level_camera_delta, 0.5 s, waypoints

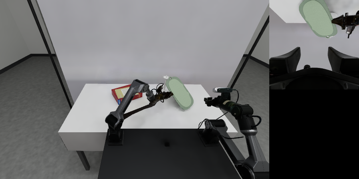R 477 509 607, -2 46 89, -100 -1 -2, 59. L 335 702 911, 86 16 49, -40 80 44, 5. Camera 833, 0 58 81, 100 0 0

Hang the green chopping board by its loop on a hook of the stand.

R500500500500500500501 L500513500501500499495
